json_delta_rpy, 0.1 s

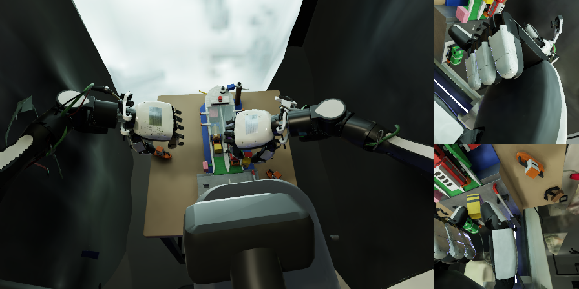R 359 -56 116, -56 23 -80, -25 -96 -9, 18, tips 44 95 65, 45 51 70, 22 75 5, 35 74 -9, 46 75 -28. L 393 168 125, -49 -12 -86, 13 -99 7, 33, tips 39 -103 73, 39 -44 75, 22 -73 14, 35 -74 -2, 50 -73 -16. Camera 22 43 765, 51 -3 -86, -4 -100 1

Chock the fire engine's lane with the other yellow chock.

{"right": {"position": {"x": -3.6, "y": 3.8, "z": -5.2}, "rotation": {"roll": -1.2, "pitch": 1.1, "yaw": 3.5}, "grip": 0.00}, "left": {"grip": 0.41}}
